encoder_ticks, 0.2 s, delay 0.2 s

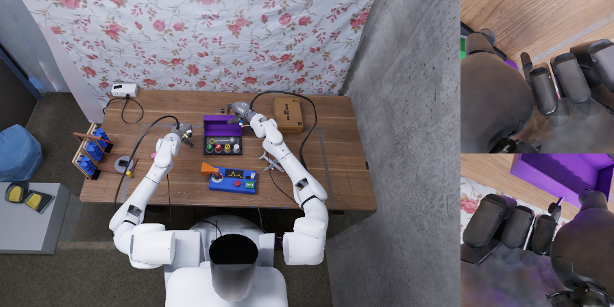R joints -16 -26 -44 -82 -35 -8 26, 704 -2 166, 14 30 -94, -99 -3 -15, 37, tips -60 -140 229, -58 -187 232, -21 -142 134, -1 -145 130, 17 -145 120. L joints 39 36 27 -103 55 20 -41, 609 198 87, -3 8 -100, 98 19 -1, 45, tips -80 140 216, -80 198 217, -35 150 115, -16 152 116, 7 158 113. Camera -142 16 1306, 49 -2 -87, 0 -100 2
1868,1753,1551,1110,1645,1955,2345,37,-60,-140,229,-58,-187,232,-21,-142,134,-1,-145,130,17,-145,120,2494,2455,2351,875,2670,2271,1583,45,-80,140,216,-80,198,217,-35,150,115,-16,152,116,7,158,113

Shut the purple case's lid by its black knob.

1938,1839,1541,1262,1647,1952,2298,41,-60,-140,229,-58,-187,232,-21,-142,134,-1,-145,130,17,-146,120,2514,2510,2337,860,2694,2268,1566,44,-81,139,216,-80,198,217,-35,150,115,-16,152,116,7,158,113
